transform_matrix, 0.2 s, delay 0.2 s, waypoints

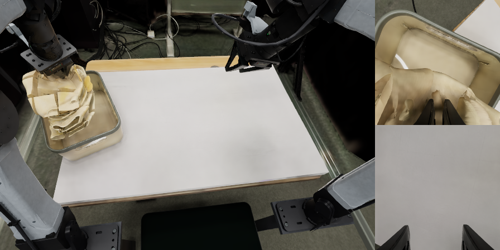R 345 -120 223, 29 38 -88, 20 -92 -34, 46. L 418 353 161, 19 17 -97, 72 -69 2, 10. Camera -31 75 563, 52 -11 -84, -12 -99 6
right matrix: 0.937 0.196 0.288 0.345 0.075 -0.921 0.383 -0.120 0.340 -0.337 -0.878 0.223; gripper: 0.046
left matrix: 0.663 0.724 0.188 0.418 0.704 -0.689 0.171 0.353 0.253 0.019 -0.967 0.161; gripper: 0.010

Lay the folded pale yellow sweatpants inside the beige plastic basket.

right matrix: 0.944 0.231 0.237 0.363 0.087 -0.864 0.497 -0.062 0.319 -0.448 -0.835 0.213; gripper: 0.045
left matrix: 0.668 0.727 0.157 0.423 0.711 -0.686 0.155 0.352 0.221 0.009 -0.975 0.121; gripper: 0.000
